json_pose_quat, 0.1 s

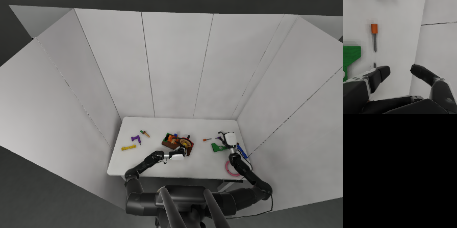R 516 -355 180, 66 30 -68, 67 15 72, 29, tips -8 125 177, -6 176 177, -9 119 109, -35 125 113, -59 129 105. L 446 -58 98, 89 -43 -15, -45 -89 -8, 23, tips 7 128 180, 8 173 178, 12 121 112, 39 124 115, 64 129 106. Camera -107 55 1200, 64 -1 -77, 1 -100 1
{"right": {"position": [0.516, -0.355, 0.180], "rotation": [0.190, 0.551, 0.733, 0.350], "gripper": 0.029, "thumb": [-0.008, 0.125, 0.177], "index": [-0.006, 0.176, 0.177], "middle": [-0.009, 0.119, 0.109], "ring": [-0.035, 0.125, 0.113], "little": [-0.059, 0.129, 0.105]}, "left": {"position": [0.446, -0.058, 0.098], "rotation": [0.120, 0.730, -0.202, 0.641], "gripper": 0.023, "thumb": [0.007, 0.128, 0.180], "index": [0.008, 0.173, 0.178], "middle": [0.012, 0.121, 0.112], "ring": [0.039, 0.124, 0.115], "little": [0.064, 0.129, 0.106]}}

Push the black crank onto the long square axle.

{"right": {"gripper": 0.034, "index": [-0.006, 0.175, 0.177], "middle": [-0.009, 0.119, 0.108]}, "left": {"position": [0.454, -0.061, 0.100], "rotation": [0.120, 0.730, -0.200, 0.642], "gripper": 0.000, "thumb": [0.007, 0.127, 0.180]}}
